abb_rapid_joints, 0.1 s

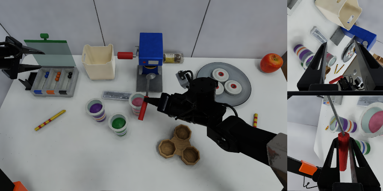R joints 36 102 -57 -22 25 54, 323 -4 169, 42 83 -37, 24 -49 -84, 14. L joints 14 115 -124 66 -37 -52, 419 332 232, 55 -48 -68, 58 -36 73, 42. Camera 56 0 656, 50 2 -86, 3 -100 0
T_ROB_R: MoveAbsJ [36.1,102.2,-56.7,-22.2,25.4,53.8], vmax, fine, tool0;
T_ROB_R: g_MoveTo 14.4;
T_ROB_L: MoveAbsJ [13.7,114.7,-123.5,66.2,-36.9,-52.3], vmax, fine, tool0;
T_ROB_L: g_MoveTo 41.5;

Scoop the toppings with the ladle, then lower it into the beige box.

T_ROB_R: MoveAbsJ [41.8,105.8,-53.7,-37.4,17.8,63.7], vmax, fine, tool0;
T_ROB_R: g_MoveTo 0.0;
T_ROB_L: MoveAbsJ [15.3,112.4,-120.0,67.6,-41.8,-58.2], vmax, fine, tool0;
T_ROB_L: g_MoveTo 40.3;
